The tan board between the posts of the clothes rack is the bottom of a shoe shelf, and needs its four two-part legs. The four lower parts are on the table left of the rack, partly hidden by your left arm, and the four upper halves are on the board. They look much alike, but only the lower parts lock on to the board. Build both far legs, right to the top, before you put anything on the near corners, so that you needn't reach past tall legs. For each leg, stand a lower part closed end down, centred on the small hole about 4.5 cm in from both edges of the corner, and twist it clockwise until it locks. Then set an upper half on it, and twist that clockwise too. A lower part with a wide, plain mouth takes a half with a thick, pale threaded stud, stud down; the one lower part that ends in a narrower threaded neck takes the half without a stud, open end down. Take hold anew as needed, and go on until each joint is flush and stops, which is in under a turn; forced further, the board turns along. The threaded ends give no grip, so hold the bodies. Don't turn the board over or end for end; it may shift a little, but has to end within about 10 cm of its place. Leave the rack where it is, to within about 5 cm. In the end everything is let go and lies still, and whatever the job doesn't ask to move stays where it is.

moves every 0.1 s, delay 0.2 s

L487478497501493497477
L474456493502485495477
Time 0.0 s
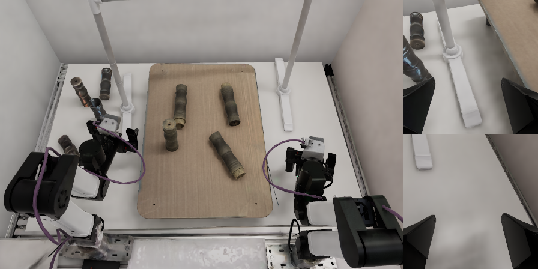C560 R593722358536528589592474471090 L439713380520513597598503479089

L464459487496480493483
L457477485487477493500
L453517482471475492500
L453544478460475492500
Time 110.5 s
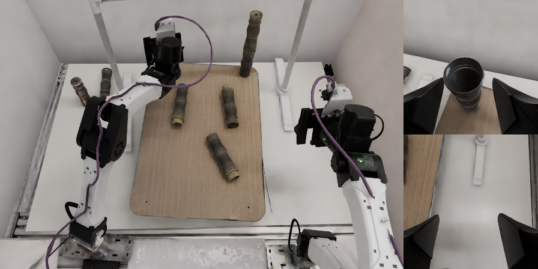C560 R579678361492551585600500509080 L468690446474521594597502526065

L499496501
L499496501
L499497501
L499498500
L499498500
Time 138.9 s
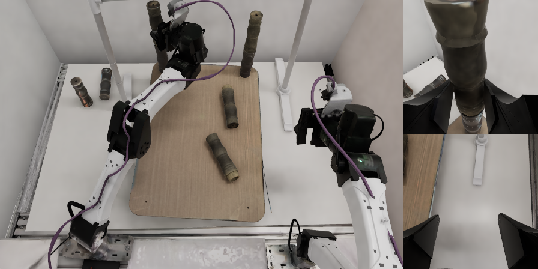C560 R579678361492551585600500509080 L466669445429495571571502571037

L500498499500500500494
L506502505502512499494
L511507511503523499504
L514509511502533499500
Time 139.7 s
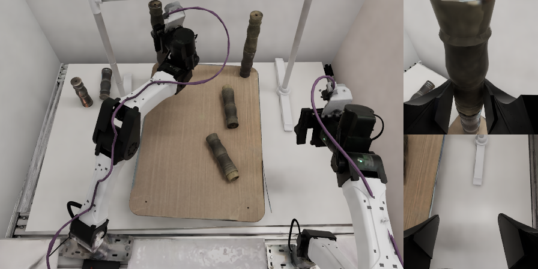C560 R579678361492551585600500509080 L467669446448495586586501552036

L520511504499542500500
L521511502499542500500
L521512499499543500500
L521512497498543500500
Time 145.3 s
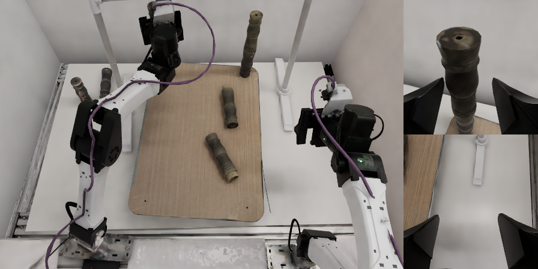C560 R579678361492551585600500509080 L470662445475496597597496525065

L499525506493500503500
L499521505495500502500
L498513503497500501500
L498503501
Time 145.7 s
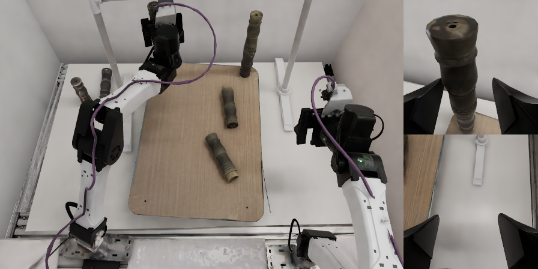C560 R579678361492551585600500509080 L470667446475500597597500525065

L498498501
L497497501
L498497501
L499497500
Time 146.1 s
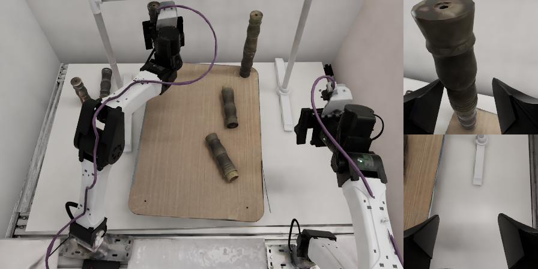C560 R579678361492551585600500509080 L470670447475503597597502525065

L501497500
L501497499
L501497499
L501497499
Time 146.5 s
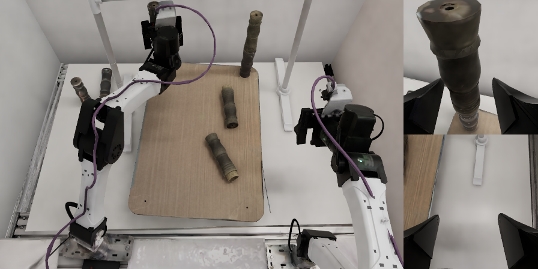C560 R579678361492551585600500509080 L469670447474503597597502526065

L501497499
L501498499
L501498499
hold
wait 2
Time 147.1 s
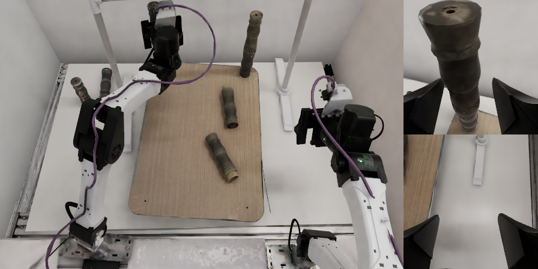C560 R579678361492551585600500509080 L469669447474502597597501526065

hold
hold
L497499501
L493498503
L493498503500500500494
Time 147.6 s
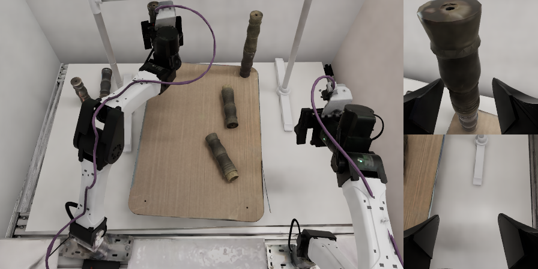C560 R579678361492551585600500509080 L469670447475502597597501525065

L493498503500499500494
L494498502500499500488
L496498501500499500488
L497498501500499500488
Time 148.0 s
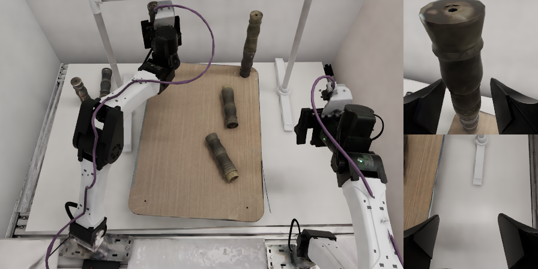C560 R579678361492551585600500509080 L468670447475502597597501525058

L497498501500499500488
L497498501500499500488
L497498501500500500488
L498498501500500500488
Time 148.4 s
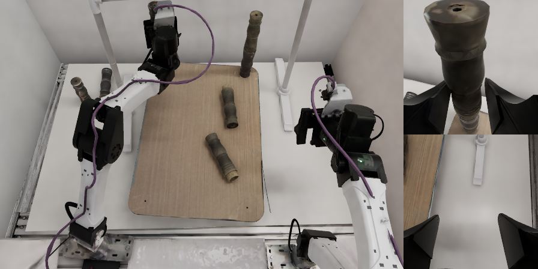C560 R579678361492551585600500509080 L468670448475502597597501525041

L500498500500500501488
L500498500500500501494
L500498500500500501494
L507498501500512500494
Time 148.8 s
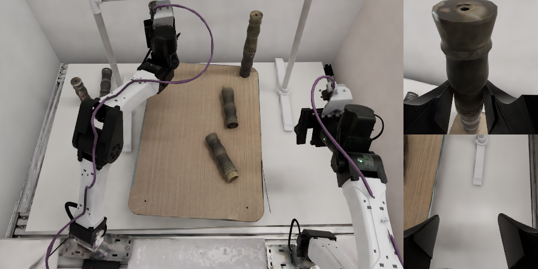C560 R579678361492551585600500509080 L467670448474502597597501526036

L515499502501524500504
L516500500501532500500
L516501498501535500500
L509501498501530500500
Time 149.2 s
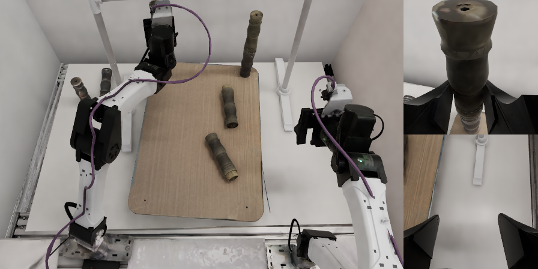C560 R579678361492551585600500509080 L468670448480502598598501520036

L502502498500525500500
L501502497500517500500
L501502497500510500500
L501502496500505501500
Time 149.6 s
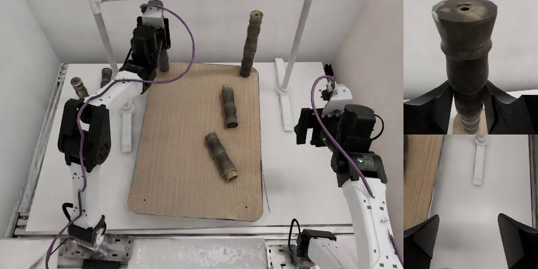C560 R579678361492551585600500509080 L469670449510503599600500490036

L500502497
L500502496
L499502496
L499502497
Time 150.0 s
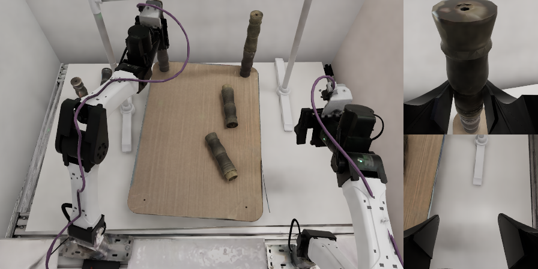C560 R579678361492551585600500509080 L469670449515503599599499485036

L500502498
L500502498
L499502499
L499502499
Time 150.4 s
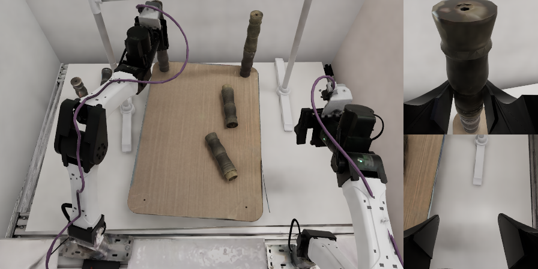C560 R579678361492551585600500509080 L469670448516502599599499484036

L499502499
L499502499
L499502499
hold
L499502500
hold
L500502500
L510502496499516500500
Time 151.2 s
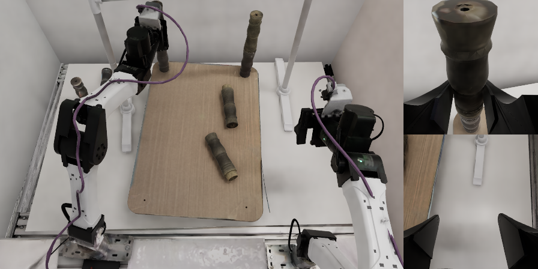C560 R579678361492551585600500509080 L469670448517502599599500483036

L519502492499532500500
L511501496500535500500
L504501499500533499500
L503501500500523499500
L504501501500514499500
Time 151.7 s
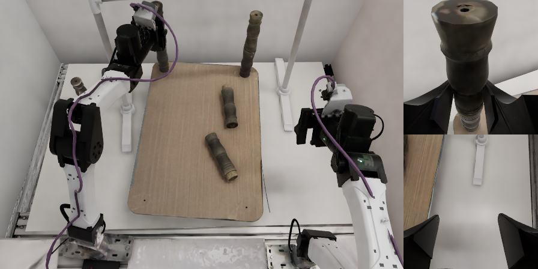C560 R579678361492551585600500509080 L469670447533503595595500467036

L506501503501508499500
L507501504501505499500
L507500505501504499500
L507500505501504499500
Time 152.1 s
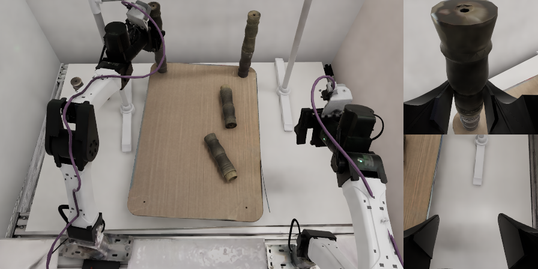C560 R579678361492551585600500509080 L468670446547503588588499453036

L507500505501504499500
L506500504502503499500
L505500503
L504500502
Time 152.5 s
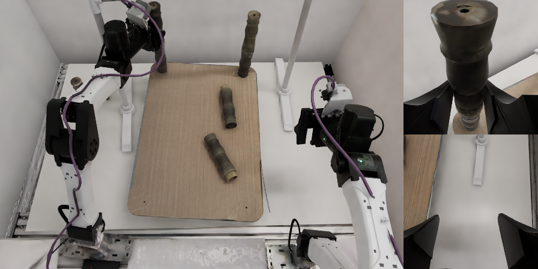C560 R579678361492551585600500509080 L469670447549504587587499451036

L503500502
L501500502
hold
L499500501
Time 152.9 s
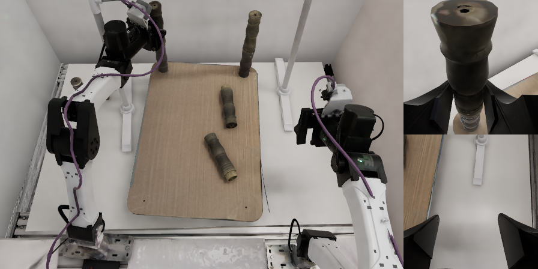C560 R579678361492551585600500509080 L469670447551503586586499449036

hold
L498500501
hold
L499500501500499500540
L499500501500499500540
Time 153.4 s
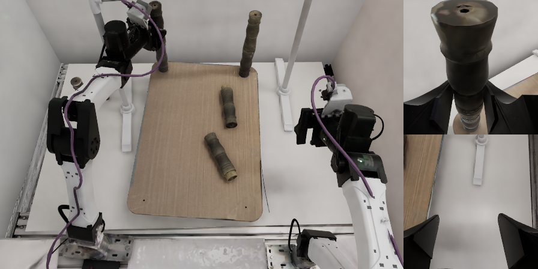C560 R579678361492551585600500509080 L469670447551502586586499449036

L499500500500499500540
L499497500500499500513
L499496499500499500509
L499496499
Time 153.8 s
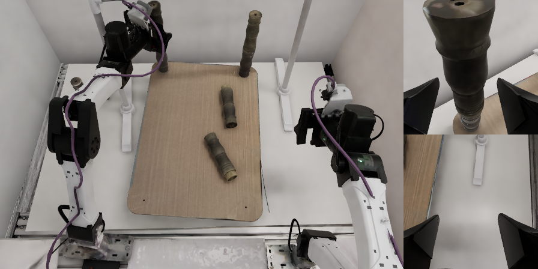C560 R579678361492551585600500509080 L469671448551503586586499449078

L500496499
L500496498
L500496498
L492498502501485500500
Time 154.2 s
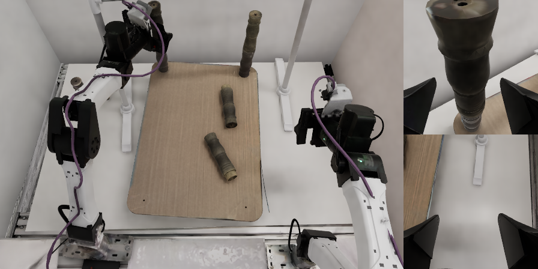C560 R579678361492551585600500509080 L469671448550503587587499450086

L483499505501469500500
L484502502501461500500
L487503496500460500500
L485499493501460500500
L481495493502460500500
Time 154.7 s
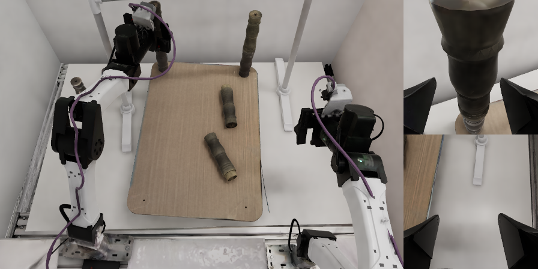C560 R579678361492551585600500509080 L468673450533504594594500467086

L477494493502459500500
L478495494502459500500
L485497497501462500500
L491509498498465501500
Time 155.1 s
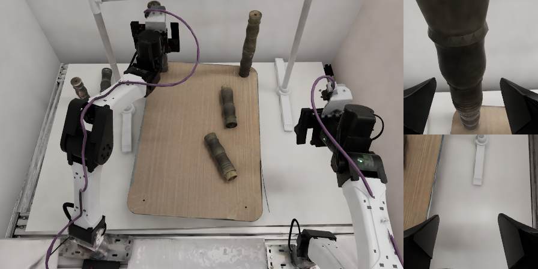C560 R579678361492551585600500509080 L468673448500504600600501500086

L495513499496477502500
L498510500495488502500
L496509499495495503478
L496506501496498502478
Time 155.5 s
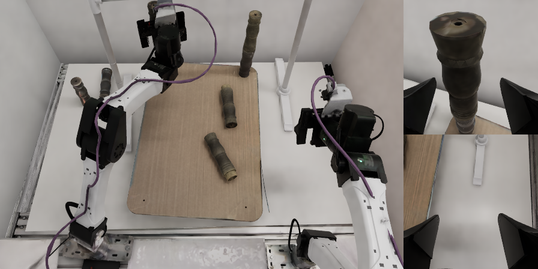C560 R579678361492551585600500509080 L468667448468499595595498532086

L497510501496499502484
L497512501495499502500
L498511501496500502500
L498510502496500502500
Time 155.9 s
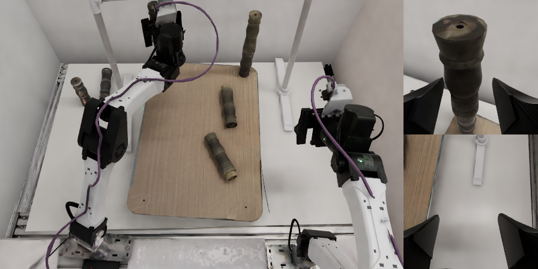C560 R579678361492551585600500509080 L468666448466499594594499534065

L498510502497500502500
L500509501
L501507501
L501506501
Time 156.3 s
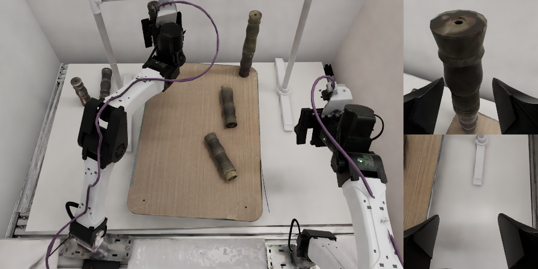C560 R579678361492551585600500509080 L468667447466501594594500534065

L500504501
L500502501
L501500500
hold
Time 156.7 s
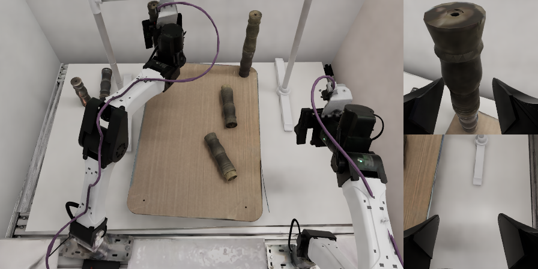C560 R579678361492551585600500509080 L468669448466502594594501534065

hold
L497500501
L494500502
L495500501500500500494
L495500501500500500494
L495500501500500500488
L495500501500500500488
L494500501500500500488
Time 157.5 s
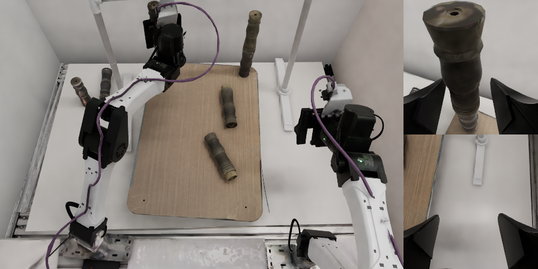C560 R579678361492551585600500509080 L468669448466502594594501534058

L494500501500500500488
L495500501500500500488
L496500500500500500488
L499500499500500500488
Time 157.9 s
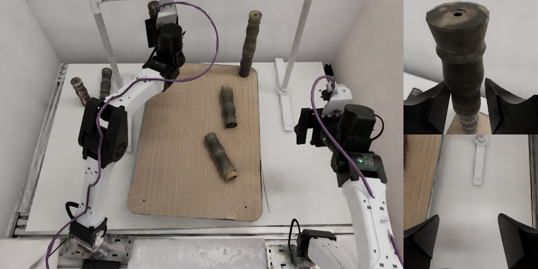C560 R579678361492551585600500509080 L468669448466502594594501534044

L501500499500500500488
L501500499500500500494
L501500499500500500494
L510500500501515500494
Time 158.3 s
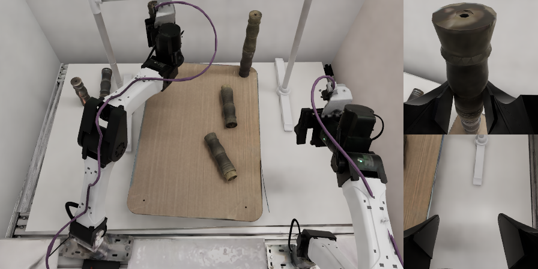C560 R579678361492551585600500509080 L466669448466502594594501534035

L520500502501530500504
L521500500500540500500
L521501500499543500500
L521501497499543500500
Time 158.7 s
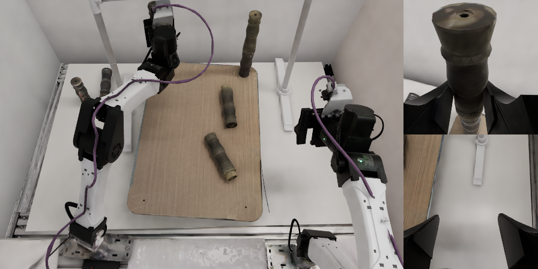C560 R579678361492551585600500509080 L467669448477500597597501523035

L521502495498542500500
L520502493498542500500
L520502491498542501500
L513502493498538501500
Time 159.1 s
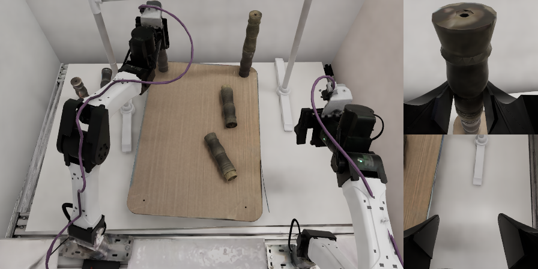C560 R579678361492551585600500509080 L468669449511501599599500489036

L505502495498533501500
L503501495498523501500
L504501497499516501500
L505501499499509501500
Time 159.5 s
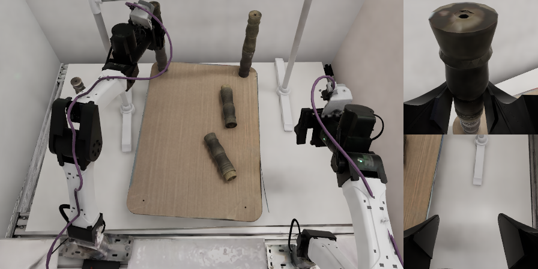C560 R579678361492551585600500509080 L468669448540501591591498460036

L506500500499506501500
L506500501499505501500
L506500501499505501500
L506500501499504501500
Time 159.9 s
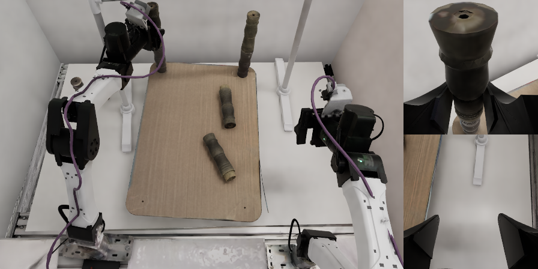C560 R579678361492551585600500509080 L468669447546501589589498454036

L505500500500503501500
L504500500
L504500500
L504500500
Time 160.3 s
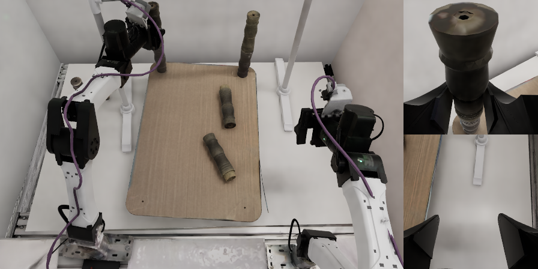C560 R579678361492551585600500509080 L468669448549503587587498451036

L503500500
hold
hold
L500500500501500500540
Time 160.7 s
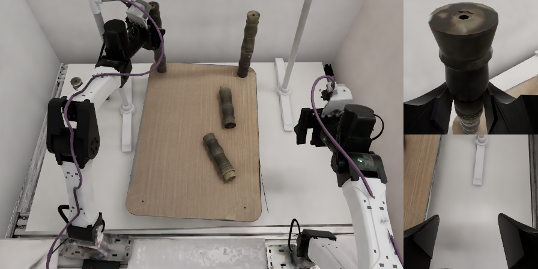C560 R579678361492551585600500509080 L469669448550503587587499450036

L500500500501500500540
L498499501501499499537
L495496502501496499508
L495495502501496499500
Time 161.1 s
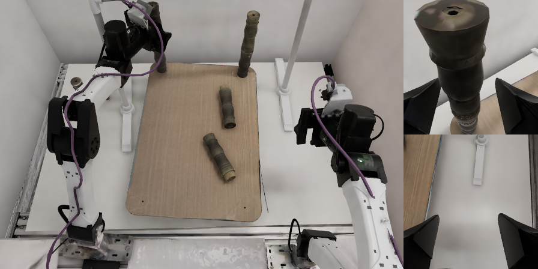C560 R579678361492551585600500509080 L470670447553503585585499447074

L495495502501496499500
L495495502501496499500
L496495502501497499500
L487498495502483499500
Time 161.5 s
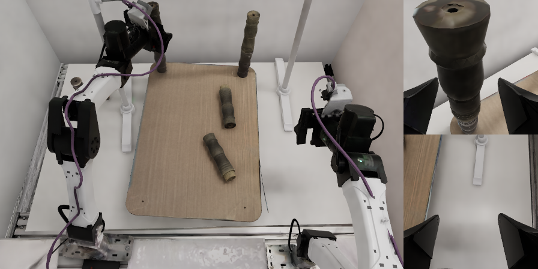C560 R579678361492551585600500509080 L470671447552503585585499448080

L478500487503470499500
L478492468504464498500
L483469453509463496500
L487442439515467494500
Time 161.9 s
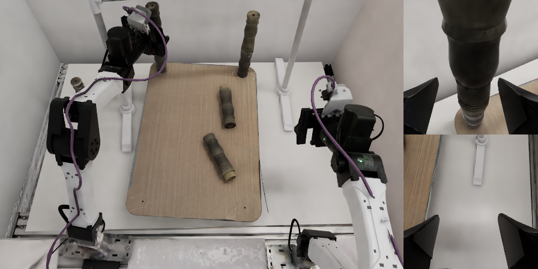C560 R579678361492551585600500509080 L466677446538506592593499462080

L486430432518469492500
L478450430514475493500
L472476432508480494500
L463507439501486496500
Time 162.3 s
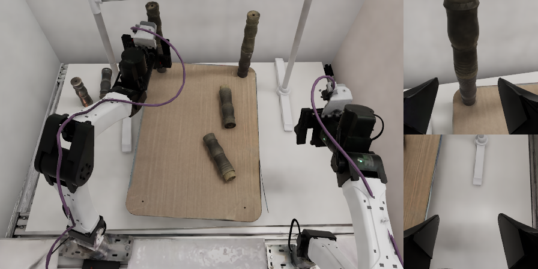C560 R579678361492551585600500509080 L466669428511498599599499489080

L459524444497490498500
L455541455494493500500
L453553464492495501500
L444552477493495500500
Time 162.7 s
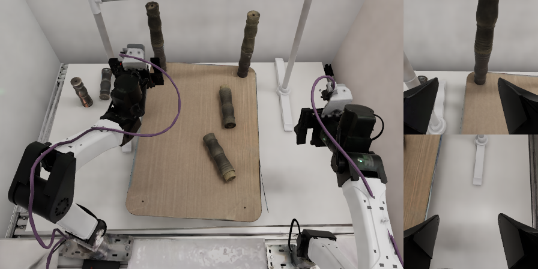C560 R579678361492551585600500509080 L459669411498496600600497502080

L441549485494496500500
L442538494497498499500
L444530501500499498500
L446529510501500498500
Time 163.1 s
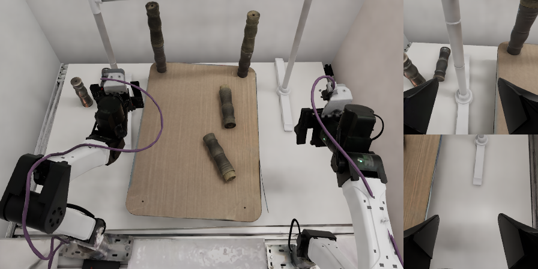C560 R579678361492551585600500509080 L438689400487508599599501513080

L448536515500500498500
L449542515498500499500
L450541515497500499500
L456534512498500499500
